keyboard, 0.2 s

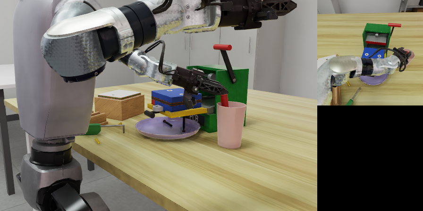R 214 -45 535, 97 -8 24, -24 1 97, 0. L 168 142 800, 96 28 -7, -8 1 -100, 35. Camera 291, 0 22 97, 100 0 0

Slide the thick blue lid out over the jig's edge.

L> a21 r12 w13 k7 q1 l3
